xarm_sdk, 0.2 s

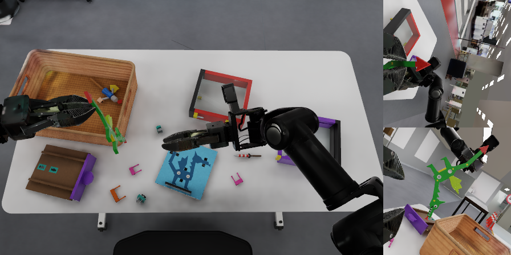R 388 57 178, -18 98 -10, 56 2 -83, 48. L 419 214 317, 26 -95 -15, -92 -29 27, 9. Camera 146 -6 872, 39 -1 -92, 2 -100 2
right.set_servo_cartesian([387.7, 56.5, 178.1, -96.7, -33.6, 14.2])
right.set_gripper_position(432)
left.set_servo_cartesian([418.7, 214.4, 316.9, 118.7, -71.7, -12.1])
left.set_gripper_position(85)

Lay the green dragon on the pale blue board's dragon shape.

right.set_servo_cartesian([387.8, 56.5, 178.0, -96.6, -33.7, 14.2])
left.set_servo_cartesian([416.4, 200.1, 285.3, 96.9, -68.5, 13.0])
left.set_gripper_position(0)
